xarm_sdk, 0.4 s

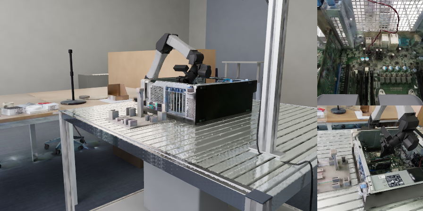R 353 158 68, 37 -61 -70, -86 -51 -1, 0. Camera 1677 -135 283, -98 12 -18, 12 99 0
arm.set_servo_cartesian([353.1, 158.1, 67.9, -179.1, -45.6, -59.8])
arm.set_gripper_position(0)

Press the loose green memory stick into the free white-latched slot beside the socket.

arm.set_servo_cartesian([352.3, 161.6, 58.1, -178.0, -45.6, -60.7])
